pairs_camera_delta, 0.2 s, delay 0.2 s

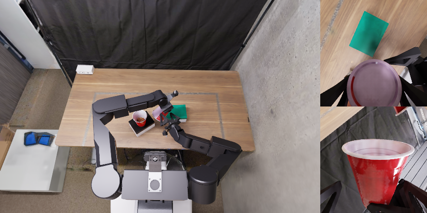R 41 54 1210, -48 -78 41, -68 3 -74, 97. L 44 1 1200, 28 32 90, 49 76 -42, 69. Camera 1340, 0 -47 -88

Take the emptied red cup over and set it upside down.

R: position x=+41 y=+27 z=-14 rotation rx=-3.4 ry=-1.1 rz=+4.9 grip=+1 | L: position x=-6 y=+1 z=-6 rotation rx=+1.4 ry=+2.5 rz=-1.3 grip=-3
